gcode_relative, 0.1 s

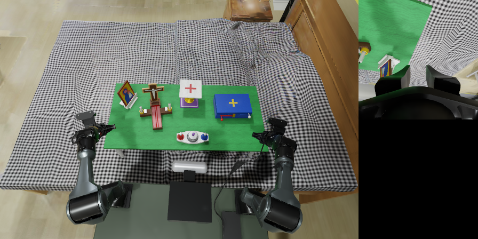R 269 -382 457, 51 -14 -85, 27 96 0, 29. L 261 397 469, 52 19 -83, -34 94 1, 26. Camera -138 21 1347, 47 1 -88, 5 -100 2

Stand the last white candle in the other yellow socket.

T1 G91 G1 X0.0 Y0.0 Z0.0 A0.0 B0.0 C0.0 S29.0
T2 G91 G1 X0.0 Y0.0 Z0.0 A-0.2 B0.1 C0.0 S27.3
